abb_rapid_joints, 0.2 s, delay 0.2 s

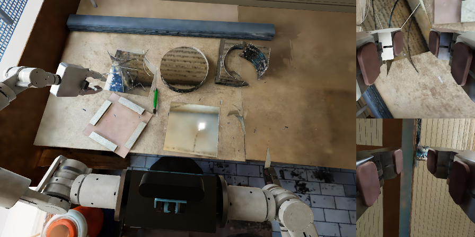R joints 17 -63 -65 -77 4 -83 -63, 160 -530 -1, 97 23 1, -2 3 100, 51. L joints 118 -48 -101 -96 -147 37 116, 558 475 132, 44 -27 -86, -73 45 -51, 51. Camera 68 -9 1088, 31 2 -95, 8 -100 1
T_ROB_R: MoveAbsJ [16.9,-62.9,-64.5,-76.8,4.5,-83.2,-62.6], vmax, fine, tool0;
T_ROB_R: g_MoveTo 50.9;
T_ROB_L: MoveAbsJ [118.2,-48.4,-101.2,-96.4,-147.4,36.8,115.7], vmax, fine, tool0;
T_ROB_L: g_MoveTo 51.2;

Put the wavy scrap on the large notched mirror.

T_ROB_R: MoveAbsJ [15.6,-76.4,-65.8,-86.7,5.5,-73.7,-64.3], vmax, fine, tool0;
T_ROB_R: g_MoveTo 50.3;
T_ROB_L: MoveAbsJ [118.2,-48.0,-100.8,-96.8,-147.2,36.5,115.9], vmax, fine, tool0;
T_ROB_L: g_MoveTo 51.1;
